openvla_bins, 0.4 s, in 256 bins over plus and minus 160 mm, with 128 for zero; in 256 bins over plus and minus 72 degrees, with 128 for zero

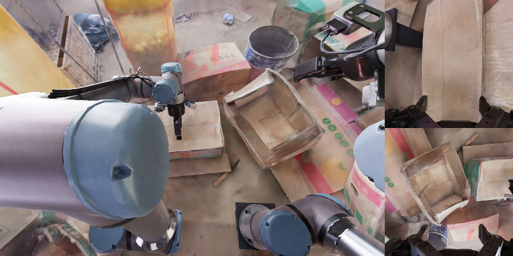R 311 -131 406, 0 -6 100, -100 0 0, 88. L -62 28 762, 6 82 57, -5 -56 82, 88. Camera 938, -2 -43 -90

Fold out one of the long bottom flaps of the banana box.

128 128 128 128 128 128 255 129 126 81 128 128 128 255
